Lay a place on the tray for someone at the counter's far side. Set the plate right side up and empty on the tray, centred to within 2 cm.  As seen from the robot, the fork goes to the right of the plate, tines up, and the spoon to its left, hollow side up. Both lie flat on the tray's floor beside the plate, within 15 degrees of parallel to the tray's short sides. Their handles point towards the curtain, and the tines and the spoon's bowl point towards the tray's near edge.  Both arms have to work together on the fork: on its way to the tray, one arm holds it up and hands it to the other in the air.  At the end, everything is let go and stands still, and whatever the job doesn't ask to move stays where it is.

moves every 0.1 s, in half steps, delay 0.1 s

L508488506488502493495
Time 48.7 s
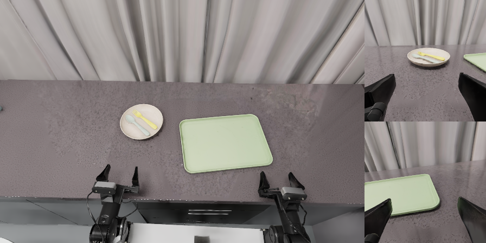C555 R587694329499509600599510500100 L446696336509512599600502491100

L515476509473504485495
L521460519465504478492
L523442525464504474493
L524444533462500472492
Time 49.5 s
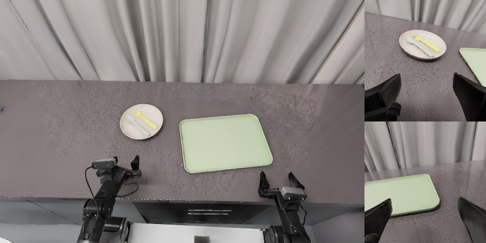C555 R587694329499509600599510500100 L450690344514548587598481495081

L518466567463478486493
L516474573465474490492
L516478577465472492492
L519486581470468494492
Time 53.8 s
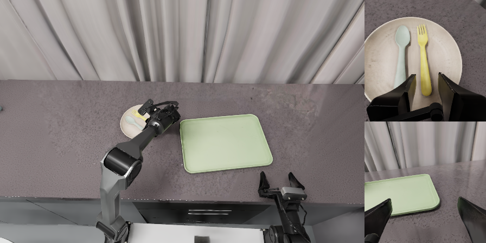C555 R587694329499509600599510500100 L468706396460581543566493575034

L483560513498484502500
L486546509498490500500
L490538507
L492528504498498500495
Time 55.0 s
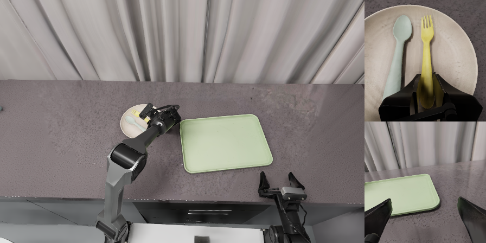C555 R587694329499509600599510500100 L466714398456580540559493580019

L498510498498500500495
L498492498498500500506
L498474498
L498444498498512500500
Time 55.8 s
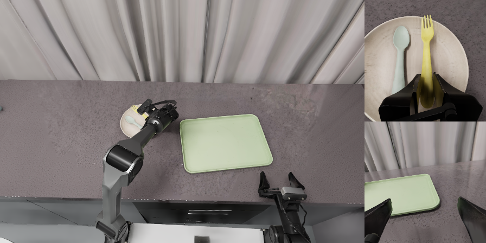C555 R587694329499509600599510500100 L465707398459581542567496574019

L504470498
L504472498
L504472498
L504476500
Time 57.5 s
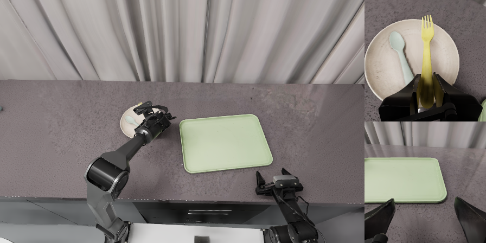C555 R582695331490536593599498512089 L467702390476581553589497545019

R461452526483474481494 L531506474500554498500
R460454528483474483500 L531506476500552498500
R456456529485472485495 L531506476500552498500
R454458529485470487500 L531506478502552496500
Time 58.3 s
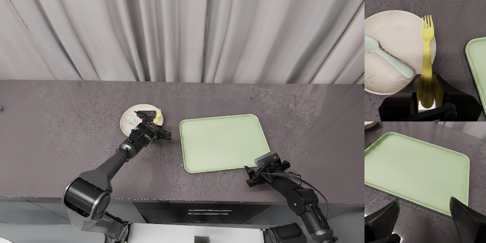C555 R567691339472563572588487546075 L474702377508583555599501485019

R437464526490462493495 L537500484506548492500
R435466526490462495500 L537498486505548490500
R433468522490462497494 L537498486505546490500
R431468520490460499500 L535496488505546490500
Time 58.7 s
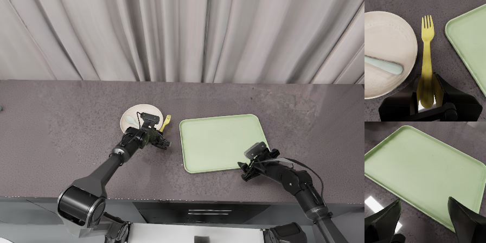C555 R559691344463571559576487563069 L478701371524584549589501455019

R429468518490460501495 L533498486503544490500
R427466516492458502500 L531500484503542490500
R425468512492458504495 L531500484501542488500
R422468510492456504500 L531500484501542488500
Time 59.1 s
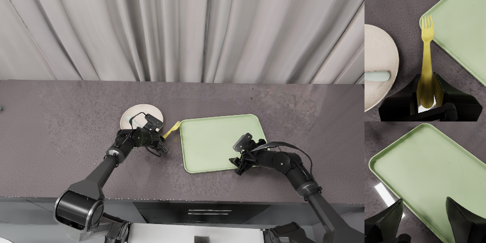C555 R550692349455577545562491578063 L481701365537584540572501431019

R422468506494456506495 L531500482499540488500
R422468502494454508500 L533498482499540488500
R420468498495454510495 L535498484499538488500
R418466497495454512500 L535496484499538488500
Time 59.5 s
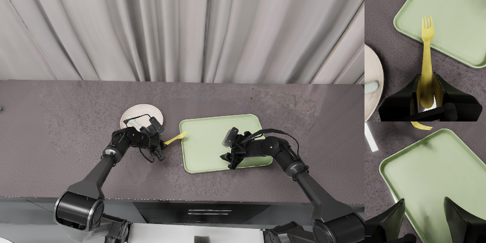C555 R541694352448579533547494588058 L483701360546584530552502415019

R418464495495454514495 L537496484497538486500
R419462491495454516500 L539500484493540486500
R419462487495452518495 L553502485491540486500
R419460483497452520500 L567502486491540484500
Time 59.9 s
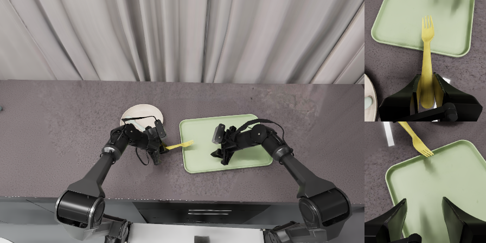C555 R531697356442579518528499596052 L485699355551584518527504404019

R439452475497462518500 L558502495491524484500
R450446473499470518500 L564502498489514485500
R458442468499474518500 L566504502489508485500
R460440468499476518500 L566504502487506485500
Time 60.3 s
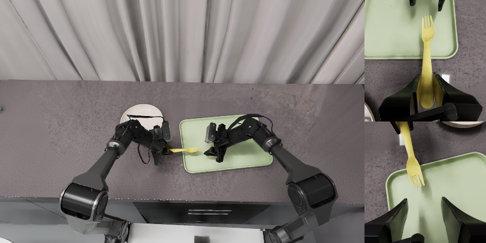C555 R524700358438578508513501599050 L491699353553584508507505400019

R462440468499478518500 L560504503487504485500
R466438468499480518500 L556504503487502485500
R468436468499480518500 L552504503487502485500
R468434468499482518500 L550504501487502485500
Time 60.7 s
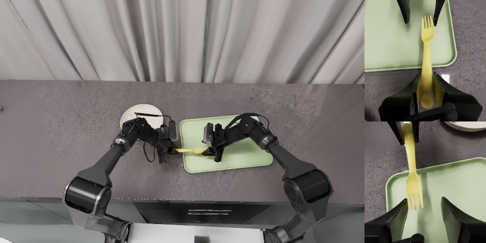C555 R522701358437577504508501600050 L496699354554584505502505400019

R468432468499482518500 L550502499487502485500
R468432468499482518500 L550502497487502487500
R470432470499484518500 L548502495487500487500
R472430472499486518500 L542502494487498487500
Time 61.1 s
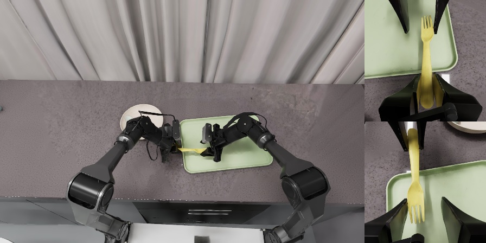C555 R520702358436577501505502600050 L498699354554584504499505400019

R474428471501488518500 L536502494487496485500
R476428471501488518500 L536502494487496485500
R476428471501488518500 L536502494487496485500
R476428471501490518500 L536502494485496485500
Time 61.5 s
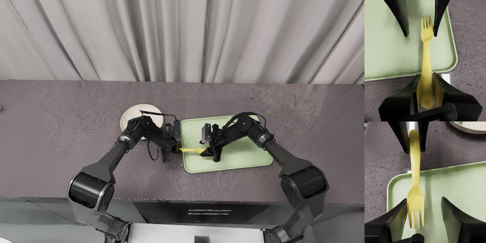C555 R519701357435576500503503600050 L499700354554584503498505400019

R480436473501490514500 L530500494487496487500
R489456475499492510500 L522496499491496488500
R497480478496492504500 L514494501496496492500
R499496486 L508494504498496494500
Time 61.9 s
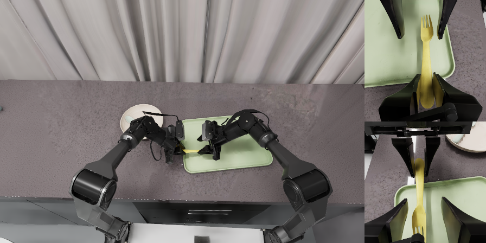C555 R517694356431572499501501600050 L502700353557582499499500400019

R502500494 L502496504
L500498504
hold
hold
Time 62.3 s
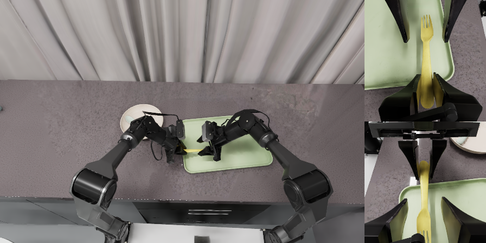C555 R517693354430572497499503600050 L503700353559581499500499400019

hold
R490508499
R482512497
R476514499
R478518503
R482518505
R486520507
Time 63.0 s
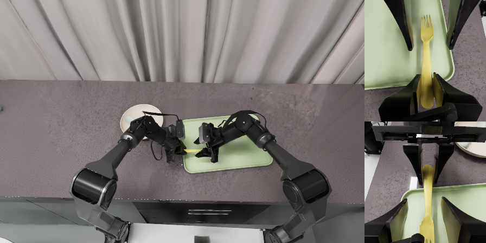C555 R514694353430572496496502600050 L503700353559581499500499400019

R488524507498506500500
R488528507498506498500
R490528505
R494524504498504498495
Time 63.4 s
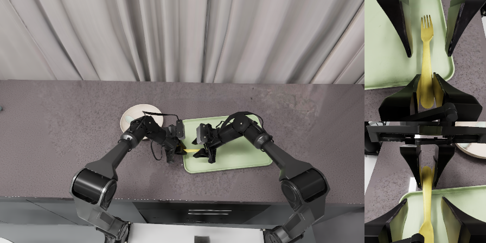C555 R511695353430571497497501600050 L503700353559581499500499400019

R498520502498504498495
R500516504498504498492
R500514502498502498492
R500514502498502498492
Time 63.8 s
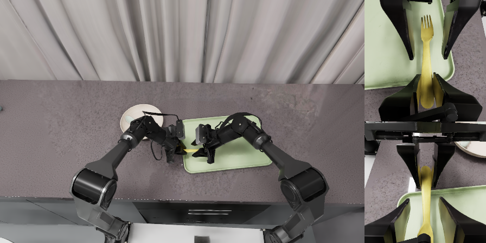C555 R511696353430572497498501600040 L503700353559581499500499400019

R500514504498502498492
R500512502498502500492
R500510502498502500492
R500504500500502500492
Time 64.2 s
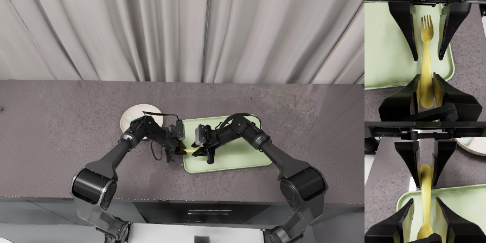C555 R511697353430572497498503600030 L503700353559581499500499400018

R500500502500500500492
R500500500500500500492
R500498500500500500492
R500498500500500500492
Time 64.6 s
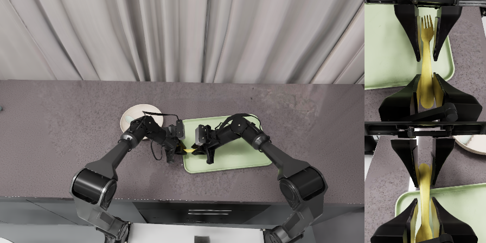C555 R511698354430572498499502600018 L503700353559581499500499400018

R500498500500500500493
R500498500500500500494
R500498500500500500495
R500498500500500500495
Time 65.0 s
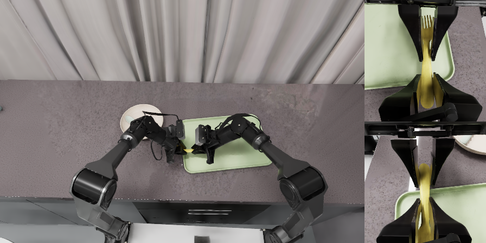C555 R511698354430572498499502600012 L503700353559581499500499400018

R500500500500500500495
R500498500500500500506
hold
hold
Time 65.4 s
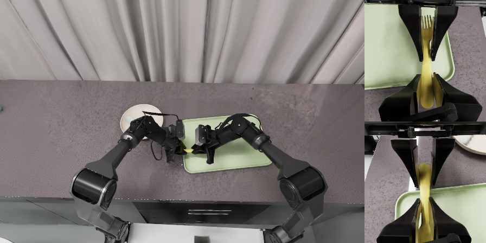C555 R511698354430572498499502600012 L503700353559581499500499400018

hold
L500500498500500500518
L500500498500500500518
L500500500500500500510
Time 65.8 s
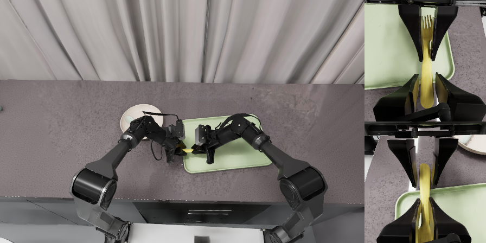C555 R511698354430572498499503600012 L503700353559581499500499400035

hold
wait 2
R518502499500504500500 L472488500500494500500
R536504500500508500500 L444478501500488500500
R542504500500508500500 L434474500500486500500
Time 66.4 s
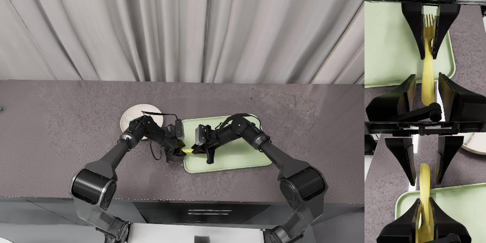C555 R512698354431572498500503600012 L501699354559581501503499400035

R550502507502516500500 L436478500500476502500
R557504511502524500500 L438484505500466502500
R557504517502530502500 L451496513500458502500
R555506523502534502500 L461504520500454502500
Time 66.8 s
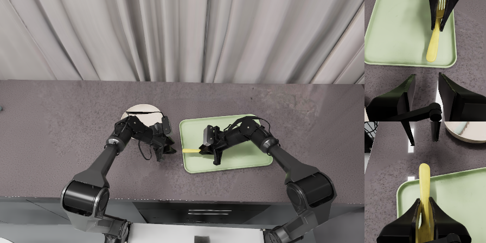C555 R521698354431572505510503599012 L490695355558580511520499402035

R551506525500536502500 L470510528502450502500
R551508525500536500500 L472510530502450502500
R551508525500536500500 L472510532502448504500
R553510525500536500500 L474510532502450504500
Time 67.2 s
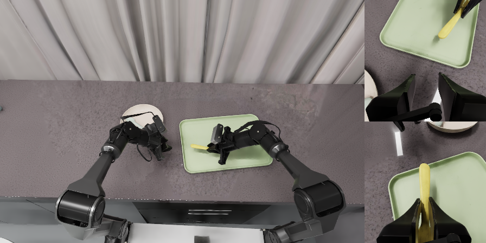C555 R529698357433572517527502596012 L486696359553581526546499411035

R553510525500536500500 L474508532504450504500
R553510525500536500500 L472508534504450504500
R555510525500536500500 L472506536506450504500
R556512527500536500500 L470504538508450506500
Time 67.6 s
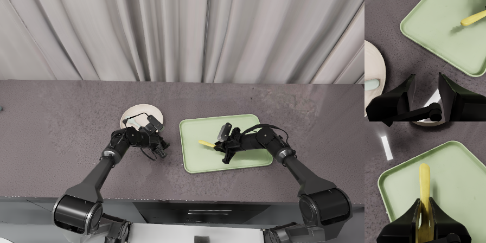C555 R535699359436572527541503591012 L483698362545582536566498425035

R558512527500536498500 L470502540508450506500
R558512527500538498500 L468500542510450505500
R558512527502538498500 L468498544512450505500
R562514527502536496500 L469498546512450507500
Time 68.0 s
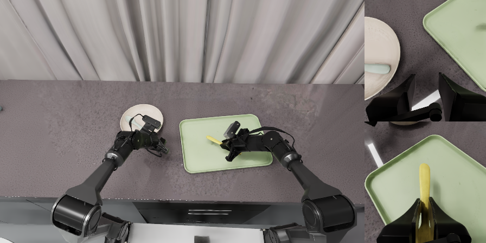C555 R543699362442571539559504581012 L478700366529584546586498449035

R564516528502536496500 L471498548514452507500
R564516528502536496500 L473498550514454507500
R564516528502536494500 L475494551514456507500
R566514526502536494500 L477490553516458507500
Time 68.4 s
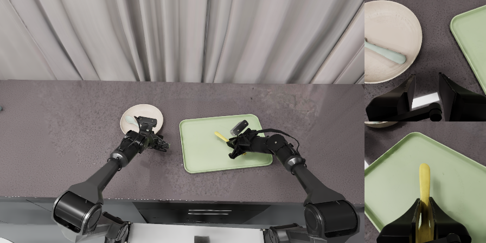C555 R550700365448571547571505571012 L474702369514585551597500474035

R568514526502536494500 L477490551514458507500
R570514528504536492500 L477490549515458509500
R570514528504536492500 L475490547513458509500
R570512530504536492500 L475490546513460511500
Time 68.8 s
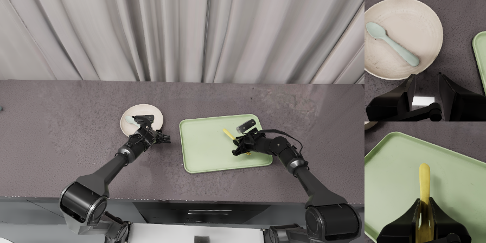C555 R557701367457572554582506557012 L470703374498585553600501503035

R570512530504538492500 L473490546511460511500
R572510530504538492500 L471490546511460513500
R574510530505536490500 L469488546511460515500
R574508530505536490500 L466488544511460515500
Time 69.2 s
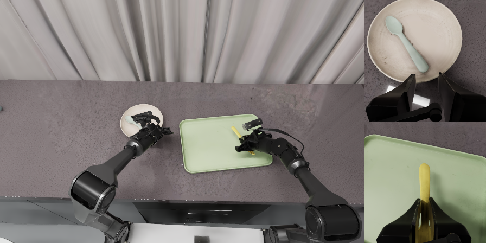C555 R566703370469574560592507539012 L467705379481585549594502533035

R570506530507534490500 L466486542511464515500
R566506528507530490500 L466484538511468515500
R560504529509526489500 L468482536509474518500
R547502525509518487500 L472478530509486518500
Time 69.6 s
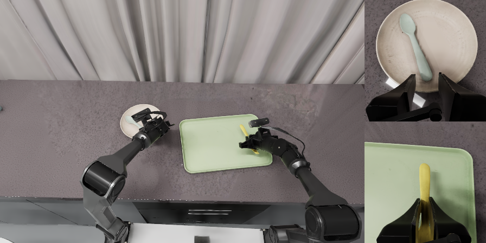C555 R572703372479574563597507524012 L465706382471585543585503553035

R543504524509516487500 L469478526509490518500
R541504524509514487500 L467476526511490517500
R542502526509514487500 L468476528511488517500
R542502528509514489500 L466476528511488517500
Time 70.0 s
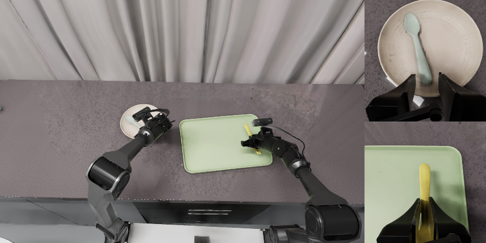C555 R575704372483575564598507518012 L465707383467586540581504559035

R542500528509514489500 L466476528511488519500
R538496530511510487500 L465474526509490520500
R532492528513506487500 L467472524509494518500
R526490529515502487500 L467472520511500517500
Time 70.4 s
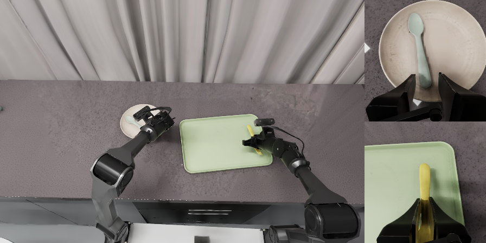C555 R578706372488577563599507511012 L464707385463586536575505566035

R524488529515500487500 L469472518511502517500
R524490529513500489500 L471472518511504517500
R522490527513500489500 L471472518511504517500
R517488523513500489500 L473474516509504516500
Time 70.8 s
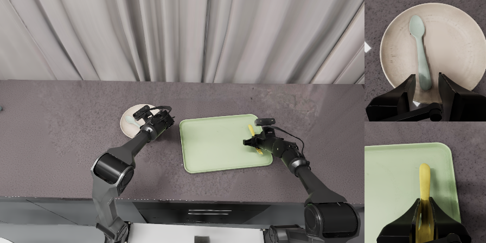C555 R579706373489576564599505511012 L463707385462585537575505566035

R511488519512500491500 L479478511507502514500
R507492512508500496500 L484482509507502510500
R502496506 L490486507504502506500
L496492504
